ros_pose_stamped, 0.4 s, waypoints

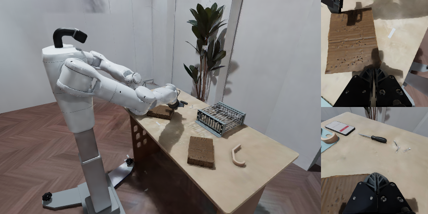R 630 4 29, 51 38 -77, 59 -80 0, 0. L 427 88 31, 22 -32 -92, -83 -56 -1, 0. Camera -51 -930 688, 44 75 -49, 86 -51 0
right_pose: {position: {x: 0.6298, y: 0.0038, z: 0.0295}, orientation: {x: -0.894, y: -0.294, z: -0.319, w: 0.107}}
right_gripper: {position: 0.0000}
left_pose: {position: {x: 0.4265, y: 0.0882, z: 0.0315}, orientation: {x: 0.864, y: -0.462, z: 0.179, w: 0.092}}
left_gripper: {position: 0.0000}

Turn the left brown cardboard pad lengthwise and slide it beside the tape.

right_pose: {position: {x: 0.6116, y: 0.0621, z: 0.0299}, orientation: {x: -0.846, y: -0.418, z: -0.298, w: 0.147}}
left_pose: {position: {x: 0.3875, y: 0.0692, z: 0.0311}, orientation: {x: 0.855, y: -0.471, z: 0.191, w: 0.105}}
